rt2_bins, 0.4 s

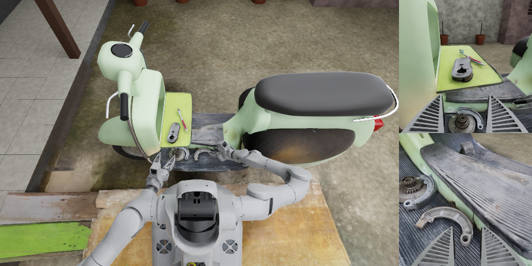R 526 -109 70, 50 50 -71, 70 -72 -1, 45. L 368 171 306, 91 -21 -35, -21 -98 2, 75. Camera -185 -4 1423, 54 -1 -84, -1 -100 1

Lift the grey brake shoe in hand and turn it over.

0 132 133 114 128 128 128 158 128 128 128 128 128 128 96
